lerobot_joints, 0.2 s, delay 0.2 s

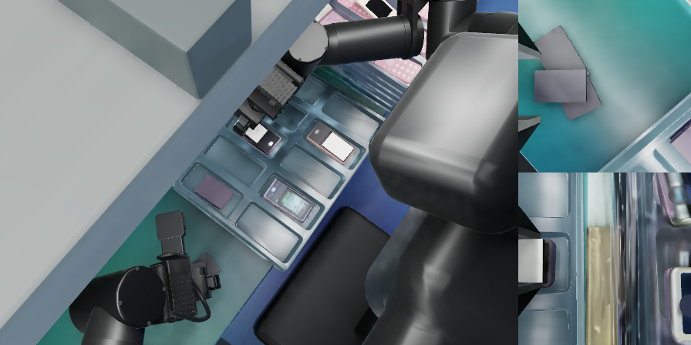R joints -31 -32 51 -94 -115 43 -72, 413 -99 39, 22 9 -97, 1 -100 -9, 41. L joints -56 66 -83 -119 104 68 37, 269 250 65, 1 -6 -100, -66 -75 4, 57. Camera 146 206 944, 18 -24 -95, -80 -60 0
{"right_j1.pos": -31.1, "right_j2.pos": -32.1, "right_j3.pos": 51.3, "right_j4.pos": -93.9, "right_j5.pos": -115.0, "right_j6.pos": 43.4, "right_j7.pos": -71.6, "right_grip.pos": 39, "left_j1.pos": -56.2, "left_j2.pos": 66.1, "left_j3.pos": -83.1, "left_j4.pos": -119.4, "left_j5.pos": 104.2, "left_j6.pos": 67.7, "left_j7.pos": 36.5, "left_grip.pos": 53}

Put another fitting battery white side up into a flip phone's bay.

{"right_j1.pos": -31.2, "right_j2.pos": -31.2, "right_j3.pos": 52.0, "right_j4.pos": -93.7, "right_j5.pos": -114.6, "right_j6.pos": 42.6, "right_j7.pos": -74.2, "right_grip.pos": 33, "left_j1.pos": -56.2, "left_j2.pos": 66.1, "left_j3.pos": -83.1, "left_j4.pos": -119.4, "left_j5.pos": 104.2, "left_j6.pos": 67.7, "left_j7.pos": 36.5, "left_grip.pos": 54}
